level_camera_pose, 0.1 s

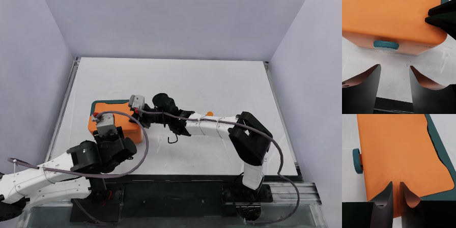R -141 769 449, -94 29 20, 17 -15 98, 6. L -188 758 349, -10 51 85, 98 -10 17, 41. Camera 940, 3 85 52, 100 -3 0
R465692362406529520517485598006 L453690337490551585598490517041

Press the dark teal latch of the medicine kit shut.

R476683360407534515511488599050 L449688333485555582599501517070
